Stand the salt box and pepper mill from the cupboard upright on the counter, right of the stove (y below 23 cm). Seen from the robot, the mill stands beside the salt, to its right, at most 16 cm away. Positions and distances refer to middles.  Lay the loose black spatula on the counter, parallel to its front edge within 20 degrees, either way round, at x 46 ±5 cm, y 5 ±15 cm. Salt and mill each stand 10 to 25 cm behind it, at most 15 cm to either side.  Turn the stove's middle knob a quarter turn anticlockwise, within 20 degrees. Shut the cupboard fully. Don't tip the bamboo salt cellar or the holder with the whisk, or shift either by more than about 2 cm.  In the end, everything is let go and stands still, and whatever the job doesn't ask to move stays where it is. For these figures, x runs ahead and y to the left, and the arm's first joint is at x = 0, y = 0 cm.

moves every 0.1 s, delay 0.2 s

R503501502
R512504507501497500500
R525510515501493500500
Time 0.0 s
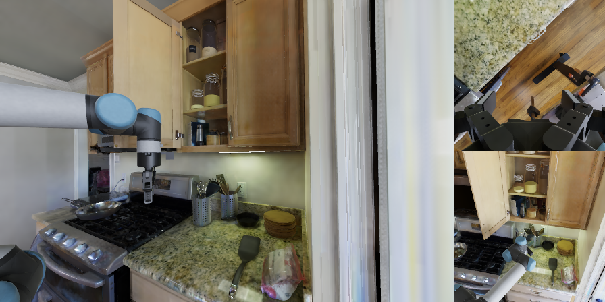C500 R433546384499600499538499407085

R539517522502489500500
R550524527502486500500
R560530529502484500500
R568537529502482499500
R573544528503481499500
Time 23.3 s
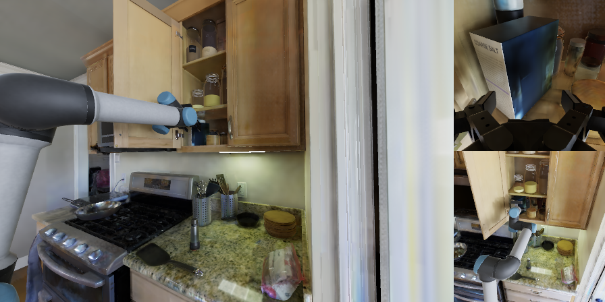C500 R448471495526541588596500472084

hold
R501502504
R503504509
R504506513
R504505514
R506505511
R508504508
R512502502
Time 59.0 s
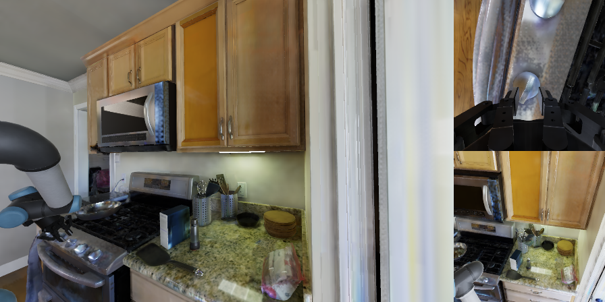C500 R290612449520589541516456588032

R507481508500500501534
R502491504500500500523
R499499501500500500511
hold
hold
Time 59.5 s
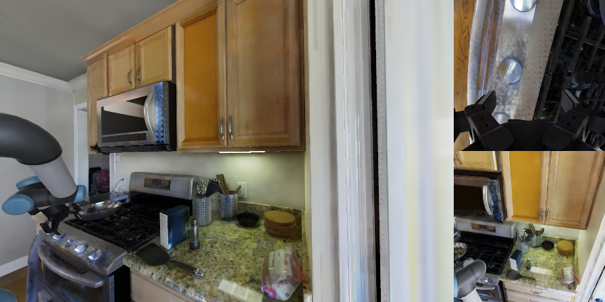C500 R293602452520589541516456588084

hold
hold
hold
hold
hold
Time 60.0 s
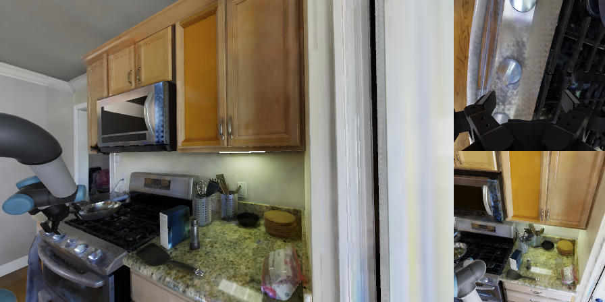C500 R293602452520589541517456588084

hold
hold
hold
hold
hold
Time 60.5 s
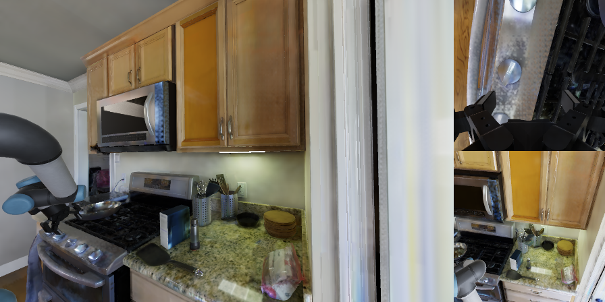C500 R293602452520589541517456588084

hold
hold
hold
hold
hold
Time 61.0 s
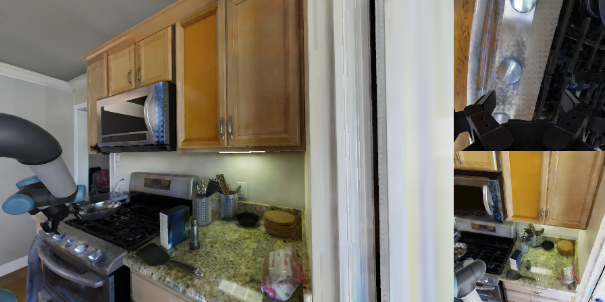C500 R293602452520589541516456588084

done
